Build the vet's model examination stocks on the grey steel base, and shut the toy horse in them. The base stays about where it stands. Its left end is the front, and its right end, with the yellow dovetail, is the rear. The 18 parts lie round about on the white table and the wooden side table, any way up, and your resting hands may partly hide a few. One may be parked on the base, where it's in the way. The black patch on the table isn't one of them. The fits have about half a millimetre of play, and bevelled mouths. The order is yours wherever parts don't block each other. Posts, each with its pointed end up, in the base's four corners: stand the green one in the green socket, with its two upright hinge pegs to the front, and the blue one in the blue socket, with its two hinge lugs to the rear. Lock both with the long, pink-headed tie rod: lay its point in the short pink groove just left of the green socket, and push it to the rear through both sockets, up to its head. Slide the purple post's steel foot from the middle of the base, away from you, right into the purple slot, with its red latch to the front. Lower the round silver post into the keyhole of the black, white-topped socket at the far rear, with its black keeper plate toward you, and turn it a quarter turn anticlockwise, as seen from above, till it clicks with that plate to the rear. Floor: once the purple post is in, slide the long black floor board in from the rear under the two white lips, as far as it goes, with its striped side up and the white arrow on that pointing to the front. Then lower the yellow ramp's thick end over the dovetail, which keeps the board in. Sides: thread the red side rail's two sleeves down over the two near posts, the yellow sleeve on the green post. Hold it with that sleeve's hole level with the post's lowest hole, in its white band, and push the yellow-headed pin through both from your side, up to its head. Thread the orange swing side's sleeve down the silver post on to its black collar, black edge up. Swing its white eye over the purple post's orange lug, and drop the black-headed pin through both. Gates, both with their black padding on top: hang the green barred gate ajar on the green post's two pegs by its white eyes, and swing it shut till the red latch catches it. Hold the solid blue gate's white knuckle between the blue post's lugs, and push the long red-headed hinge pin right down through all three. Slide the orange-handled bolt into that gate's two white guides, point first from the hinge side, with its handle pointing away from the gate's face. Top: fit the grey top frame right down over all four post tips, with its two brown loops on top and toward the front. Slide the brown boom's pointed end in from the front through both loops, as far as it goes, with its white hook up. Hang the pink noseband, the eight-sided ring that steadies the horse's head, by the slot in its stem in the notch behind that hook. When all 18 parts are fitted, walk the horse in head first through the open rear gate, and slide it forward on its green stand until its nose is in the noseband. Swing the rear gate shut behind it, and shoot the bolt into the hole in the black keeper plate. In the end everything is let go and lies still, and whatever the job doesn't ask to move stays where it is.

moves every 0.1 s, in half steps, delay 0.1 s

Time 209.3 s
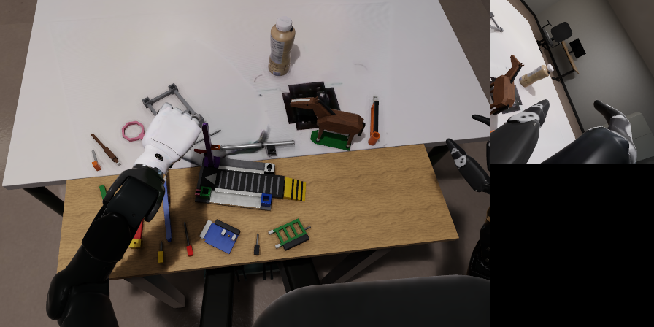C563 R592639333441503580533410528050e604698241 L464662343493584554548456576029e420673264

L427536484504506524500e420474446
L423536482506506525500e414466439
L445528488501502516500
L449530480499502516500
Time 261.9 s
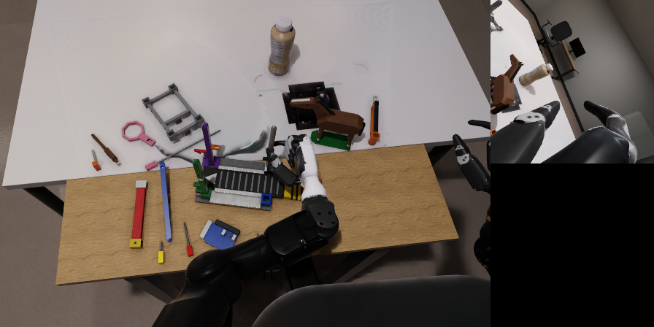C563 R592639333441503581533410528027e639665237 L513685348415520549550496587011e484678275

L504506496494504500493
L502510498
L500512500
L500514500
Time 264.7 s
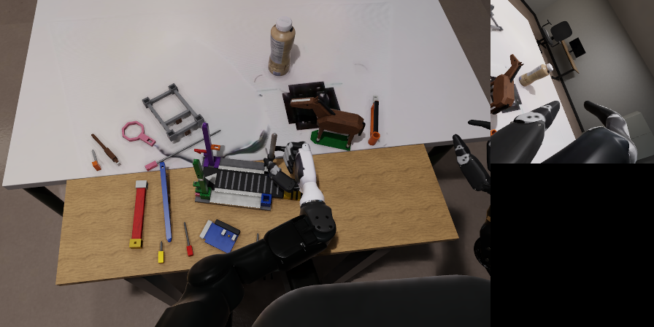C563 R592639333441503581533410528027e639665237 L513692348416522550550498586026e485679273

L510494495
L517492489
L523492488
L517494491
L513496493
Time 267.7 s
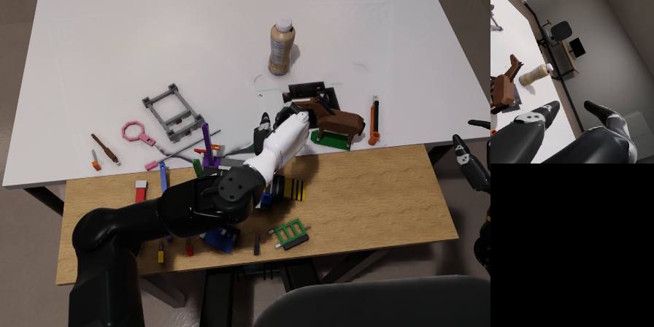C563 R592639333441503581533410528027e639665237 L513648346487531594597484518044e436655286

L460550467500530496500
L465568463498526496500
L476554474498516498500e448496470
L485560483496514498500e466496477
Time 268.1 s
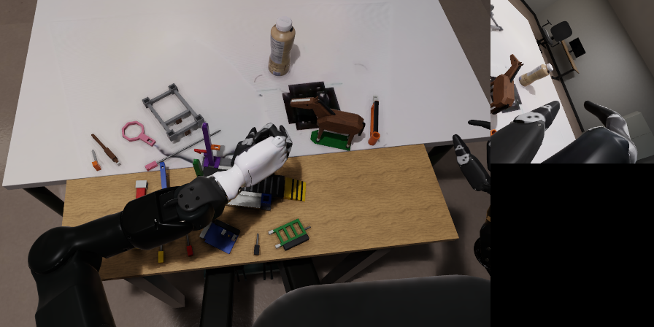C563 R592639333441503581533410528027e639665237 L508658339508530595598480498044e422656279

L495562486498520498500
L495560490496516500500
L496568494496512500500
L506568498498514498500
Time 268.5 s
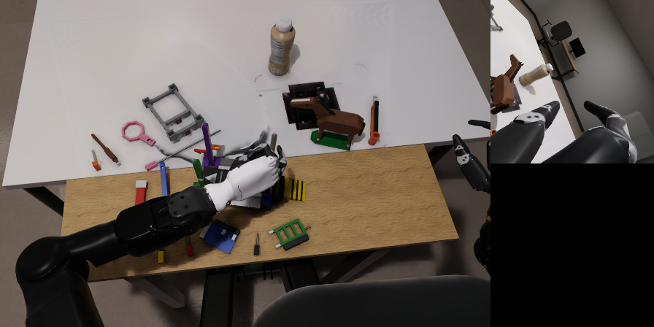C563 R592639333441503581533410528027e639665237 L508669337520530593597480485044e420659275

L508576501496512498500
L514578499496512498500
L518576497496512498500
L518570497496510500500
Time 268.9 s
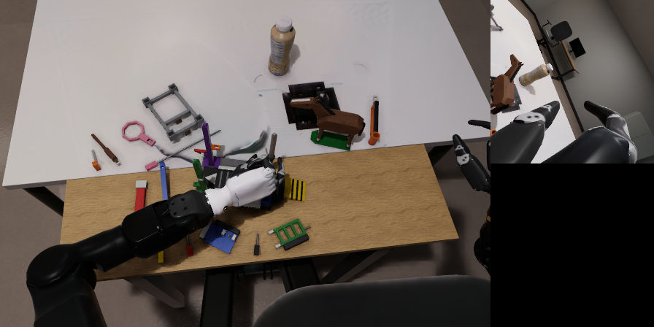C563 R592639333441503581533410528027e639665237 L510681337528530591595479478044e422664274

L512546499496506500500
L510534499498504500500
L510530497500504500500e517528491
L512532495500504500500e517530489
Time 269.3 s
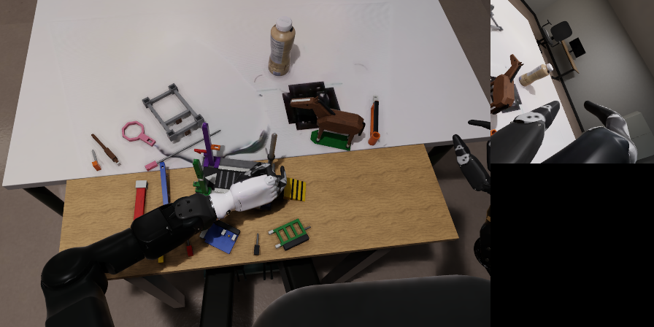C563 R592639333441503581533410528027e639665237 L513690337532531590594480474044e426669273

L510530495498504500500
L508524497
L506516498500502500500
L506514498498504498500
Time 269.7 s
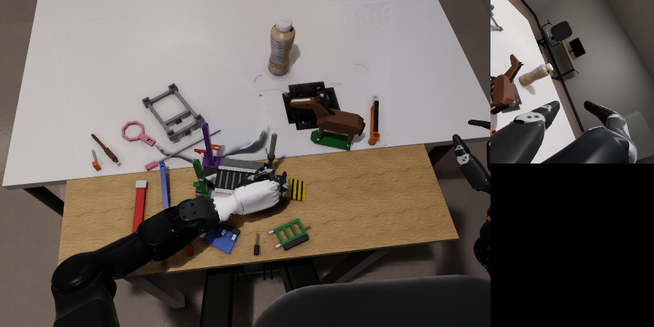C563 R592639333441503581533410528027e639665237 L514694337533532589594481473044e428672272

L506514498
L504514498500502500500e511518491
L506514496e511520489
L502510498
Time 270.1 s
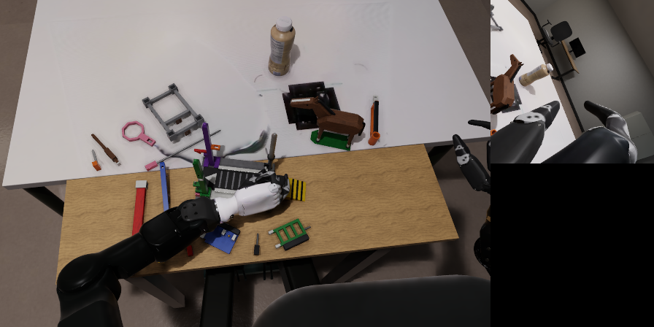C563 R592639333441503581533410528027e639665237 L515697337534532588594480471044e429673271

L500504498
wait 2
L506502498
L512504497
L512502497
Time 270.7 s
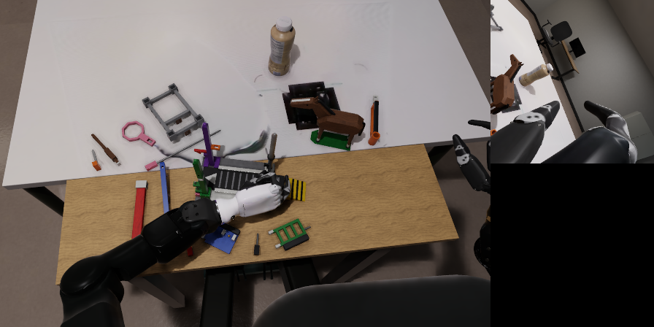C563 R592639333441503581533410528027e639665237 L516697336535532588593480470044e430675271

L512502497
L512502499
L516502499500492500500
L516502499500486500500
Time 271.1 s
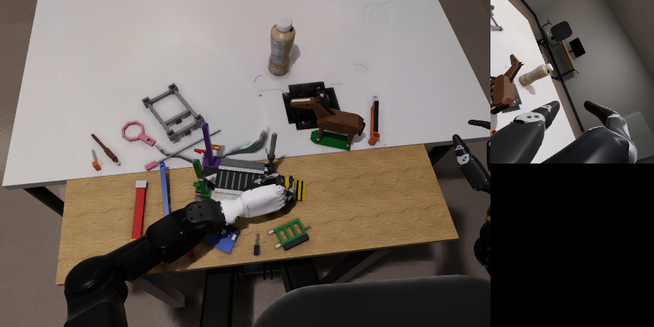C563 R592639333441503581533410528027e639665237 L518697337530532590595481475044e432676271

L519500493498490500500
L518500495498490500500
L518500499500488500500
L520500498500488498500
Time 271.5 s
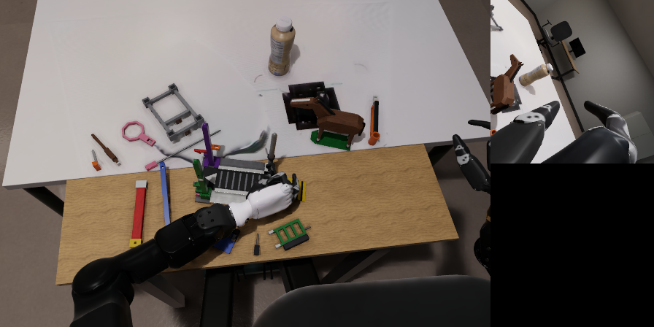C563 R592639333441503581533410528027e639665237 L520698337522533592597481484044e435678271

L516500497500492498500
L516500499498492498500
L514500503498488500500
L518498501500486498500
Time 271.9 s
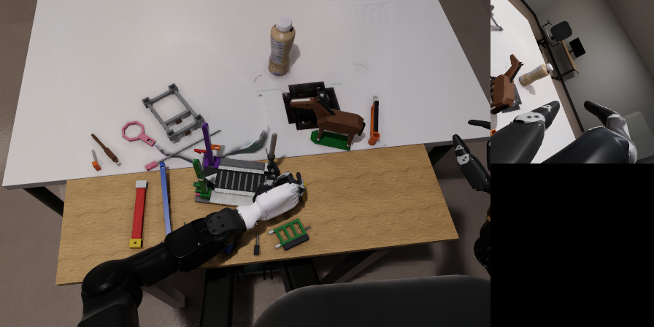C563 R592639333441503581533410528027e639665237 L523698338514533593598481492044e439680270

L516498499500492498500e521518492
L514500501500492498500
L514500505500490498500
L518500505498488498500
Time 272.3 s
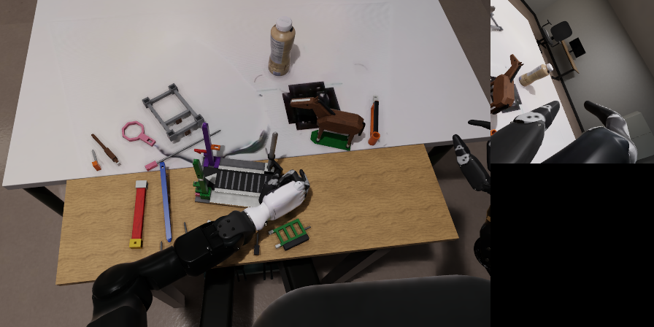C563 R592639333441503581533410528027e639665237 L525698339507532594598481499044e443683269

L516498503498490500500
L516498503500490500500
L511498509500488500500
L515500509500488498500
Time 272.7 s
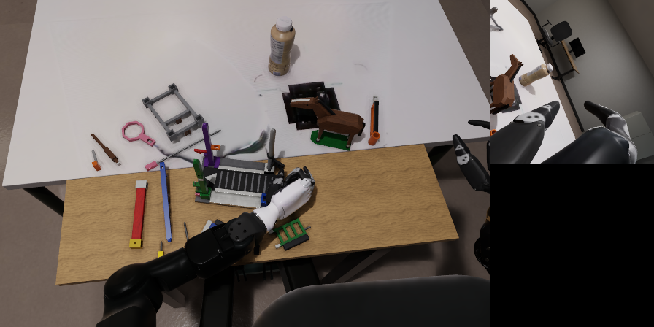C563 R592639333441503581533410528027e639665237 L527697340500533595598481507044e448684270

L512500505500492498500
L510500507500492498500
L505500512500488500500
L509500513500486500500
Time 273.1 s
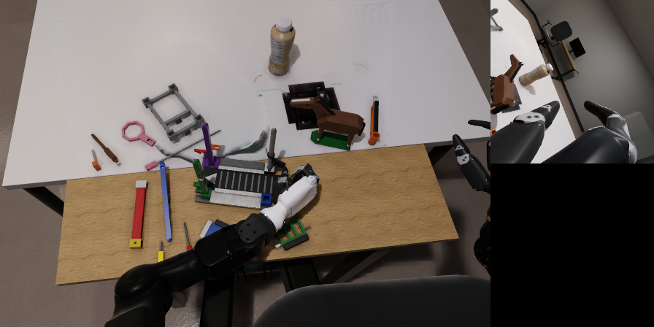C563 R592639333441503581533410528027e639665237 L529698342493532594597481513044e452685270

L505498510500490498500
L505498510500490498500
L503498514500488500500
L505500512500488500500
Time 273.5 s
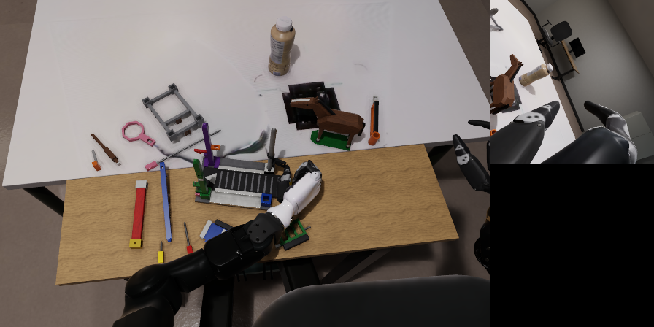C563 R592639333441503581533410528027e639665237 L530698344487533594596481520044e456686270

L503498510500492498500
L501498508500492498500
L501496510500492500500
L503496510500492498500
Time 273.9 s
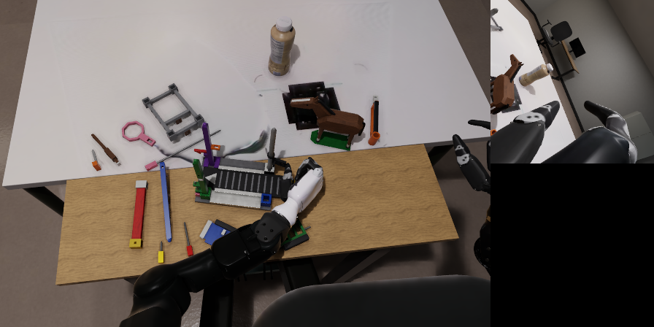C563 R592639333441503581533410528027e639665237 L530698346482533593595481526044e460686270

L501496510500494498500
L501496508500494500500
L502496506
L502496504
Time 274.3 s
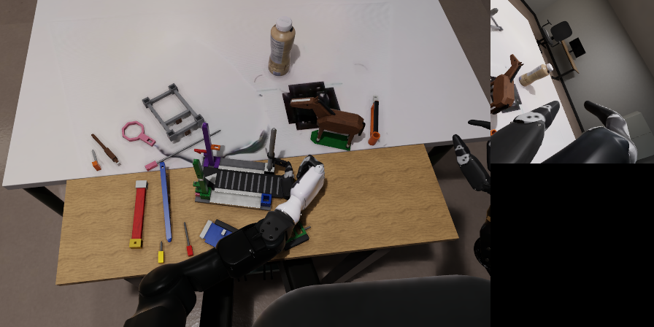C563 R592639333441503581533410528027e639665237 L531698347479533592594481528044e462686270

hold
hold
hold
L498498496
L499498490
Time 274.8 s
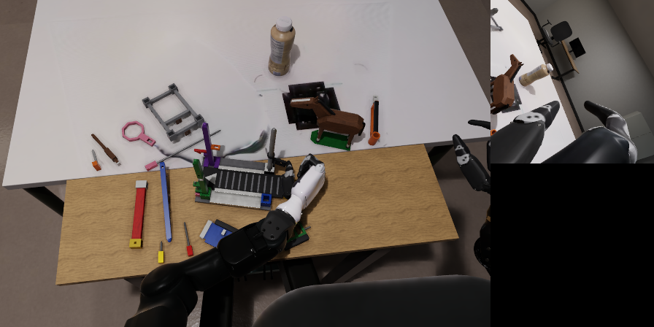C563 R592639333441503581533410528027e639665237 L531698347478533592594481529044e462686270

L499500484
L499504482
L499506482
L497506488
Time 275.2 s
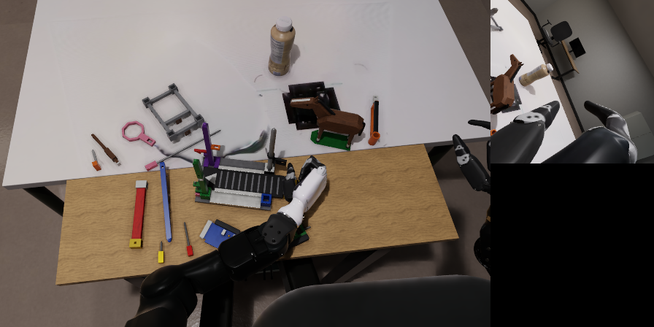C563 R592639333441503581533410528027e639665237 L531697344479533592594480529044e462687269

L498506494
L498504498
L498504498
L498504498
L498504498
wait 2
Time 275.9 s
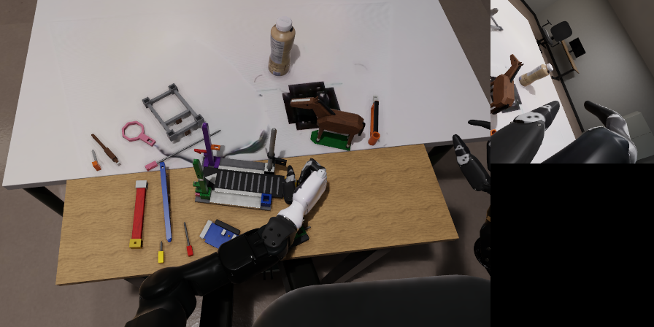C563 R592639333441503581533410528027e639665237 L531698343479533592594481529044e462687269

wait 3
L498500498494494504500
L496500498485488509500
L496494500483486511500
L500486504487488509500
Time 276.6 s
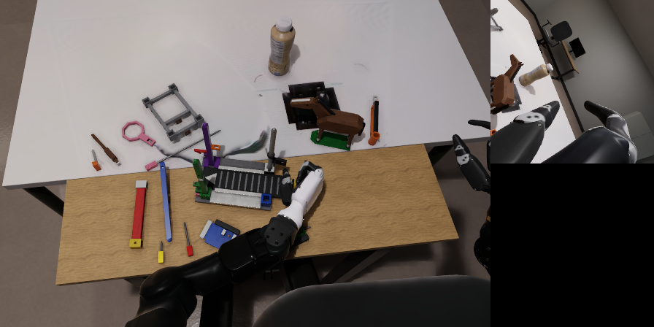C563 R592639333441503581533410528027e639665237 L528700343469539587592490538044e462686270

L504486504494494504500e506474529
L506490502e498480522
L506488504
L500494504
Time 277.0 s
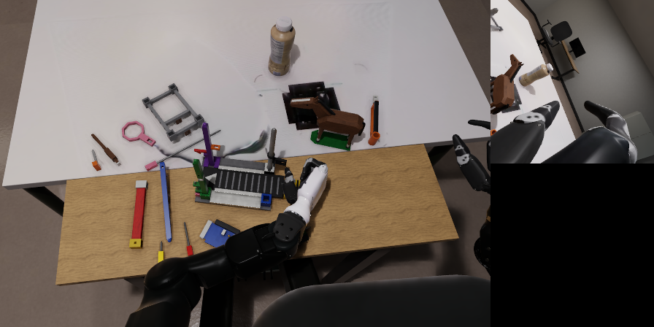C563 R592639333441503581533410528027e639665237 L529698343466541585592493540044e464683273

hold
hold
L498500506
L495500512
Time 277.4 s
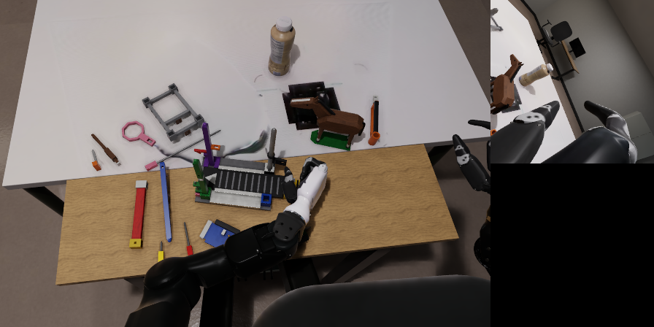C563 R592639333441503581533410528027e639665237 L529698343466541585591493540044e464683273

L495502514
L499502514e496480520
L503500514e498478522
L501494514
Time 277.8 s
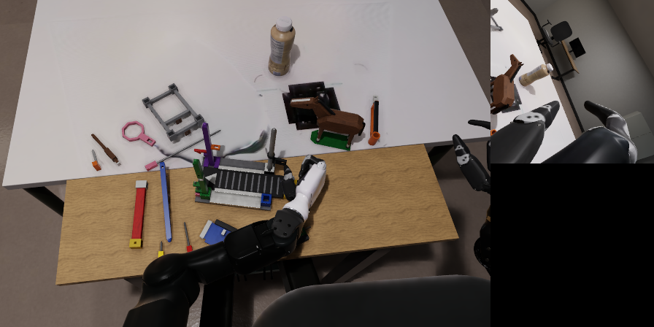C563 R592639333441503581533410528028e639665237 L529698346467541585591492540044e463681275

L501496510
L502500506
L504500506
L503500508
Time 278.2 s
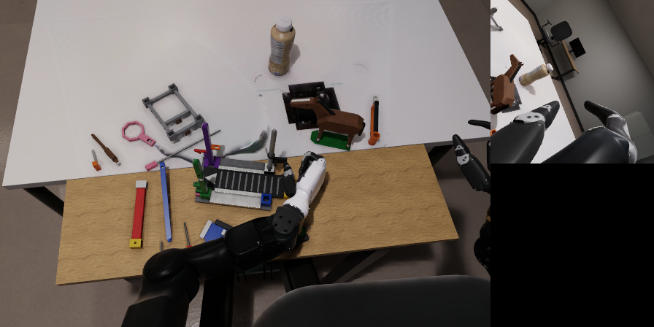C563 R592639333441503581533410528028e639665237 L529698347466541585591493540044e464680276

L500500500
L500500500
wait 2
L502500494
L501500488
L499500484
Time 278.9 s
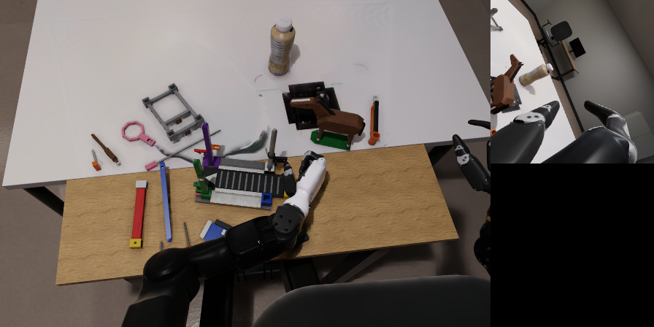C563 R592639333441503581533410528028e639665237 L529697347466541585591492540045e463680276

L497502484
L497504484
L497504490e492494505
L498504494e493492508
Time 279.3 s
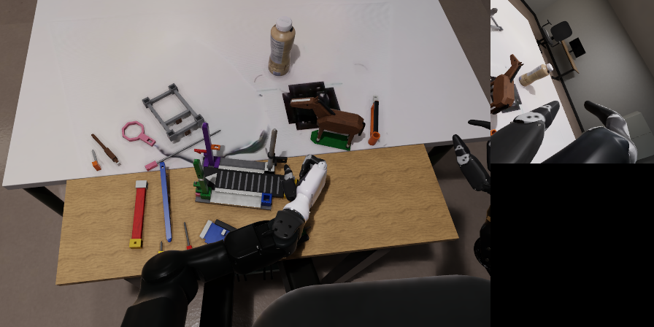C563 R592639333441503581533410528028e639665237 L529698343466541585591493540045e463680276

hold
hold
hold
hold
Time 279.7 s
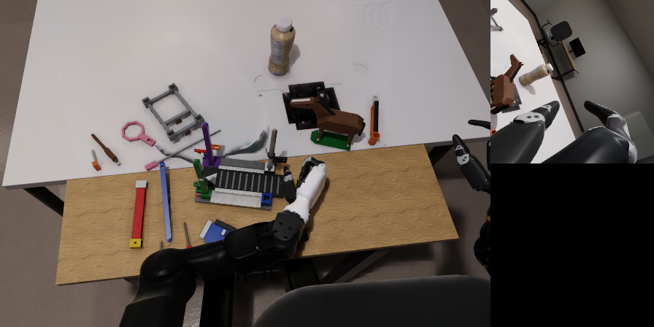C563 R592639333441503581533410528028e640665237 L529698344466541585591493540045e462680276

R493528491497500488515 L497492486493498489500
R483554481492502477515 L494486471487496481500
R483558481490502479509 L494484473489498481500
R481558480494502475500 L490484471486496479500
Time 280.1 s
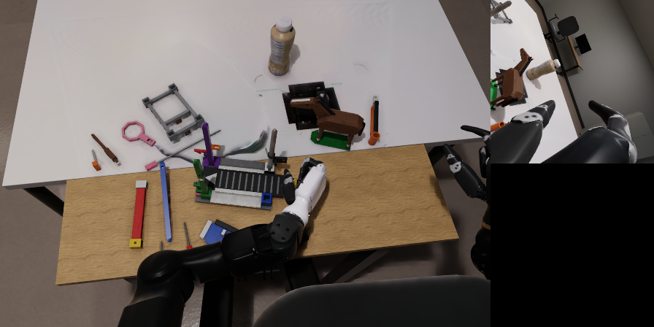C563 R590646331443512581524408530039e640664235 L529695340470549582590486541045e460681275

R477564480497502468500 L484478469482494475500
R477564482497504466500 L480470468482496471500e470502494
R479558486499504464500 L476468470482496471500e464500495
R479550490503504464500e491520489 L468460479484494471500
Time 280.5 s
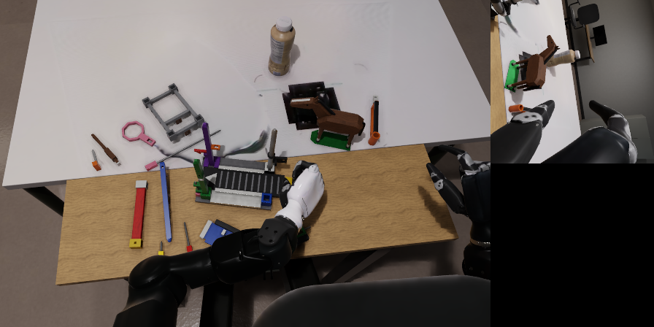C563 R585657327449525583502404529039e640665233 L526690333478565573585475547045e456682273

R478546494503504466500e485528489 L467456483487494467500
R482544499504506470500 L463456489487494467500
R484540503506506468500 L459458491487494467500
R481540507507504466500 L454452498489492467500
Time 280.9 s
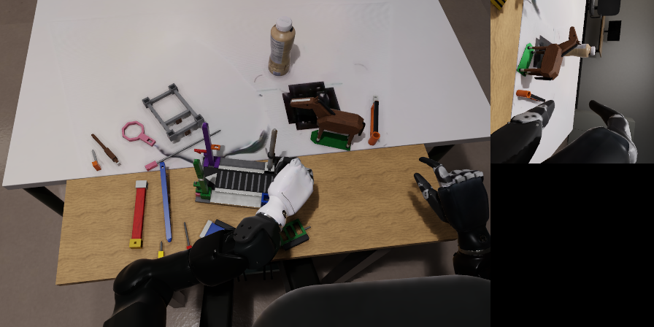C563 R582665326459533585478406525039e638668232 L520681330493576565576462552045e449683271

R481536509507504466500e476538496 L452452502491492467500
R481536509507504466500e473544492 L451448510493492465500
R485538507506504470500 L449446514493492465500
R485544509504504468500 L447444516495490465500
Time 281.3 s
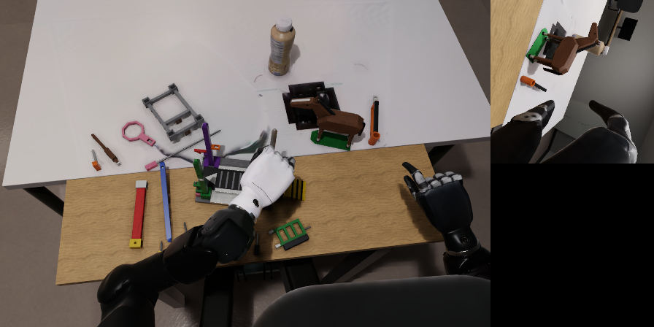C563 R578672327470536588455413520039e635673232 L511672331509581559563450559045e443682269

R487542511505504466500e478530500 L444442518497490466500
R491522509503502482500e475534492 L465464511500494480500
R495524510501504486500 L461464509500494480500
R495536510502506472500 L457456507498496470500e489512483
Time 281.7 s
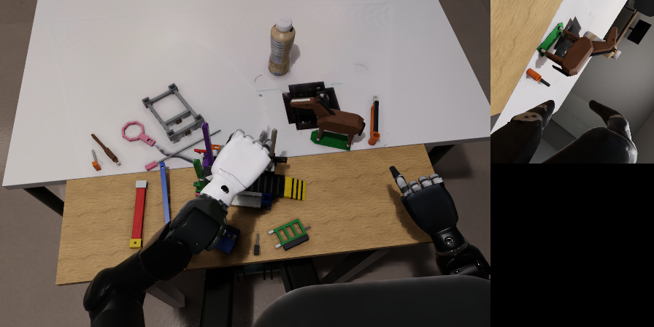C563 R576678329478538590440422518039e632677232 L503664333522579557551441563045e438682268

R495528508502504480500e478526494 L461464509500494478500e497512484
R495522512501502482500e474532494 L459470505500494480500
R497534514502504476500 L456460499500496474500
R499530510501504482500 L460466501502494480500
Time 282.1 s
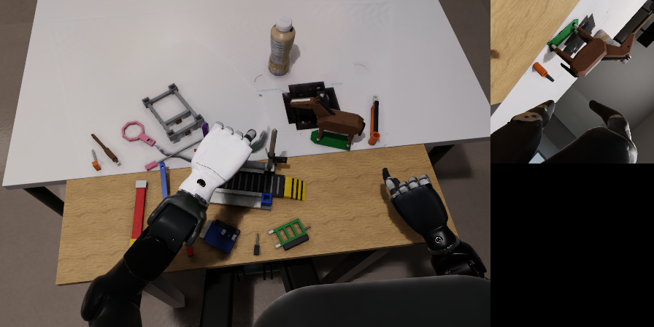C563 R576684331488539591426435518039e629681232 L494655334535574557536433565045e436684265

R501528512502504480500 L454468500502492478500
R501532516502506472500e480522502 L448460496502494472500e498518478
R503526514502504480500e476524500 L452468498504494478500e506518480
R503524518501504484500 L452472496504494478500
